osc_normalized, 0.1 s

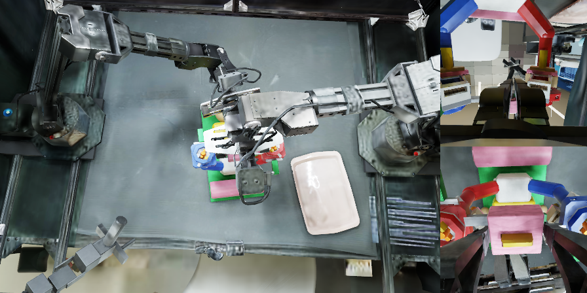R -100 -18 216, -4 1 -100, -16 99 2, 53. L -56 -27 160, -94 -34 -9, 34 -94 -3, 0. Camera -292 25 909, 28 0 -96, 5 -100 1

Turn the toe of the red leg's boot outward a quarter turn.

[0.000, 0.000, 0.000, 0.000, 0.000, 0.000, 0.63, -0.014, -0.005, -0.009, 0.000, 0.000, 0.000, 1.00]
